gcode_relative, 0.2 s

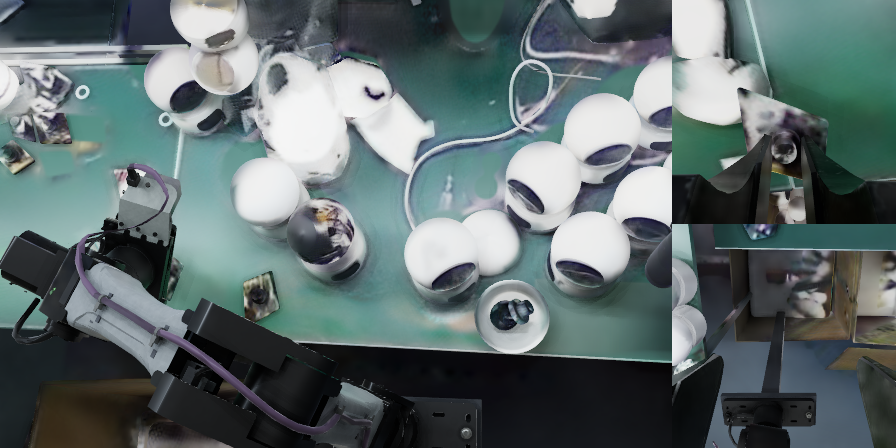R 279 -391 311, 49 -1 -87, -2 -100 0, 87. L 186 635 73, 54 0 -84, -26 -95 -16, 19. Camera -2 215 1060, 23 19 -95, 4 -98 -18

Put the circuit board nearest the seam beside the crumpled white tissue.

T2 G91 G1 X-9.4 Y-5.9 Z-12.2 A-2.5 B0.9 C-0.5 S0.0
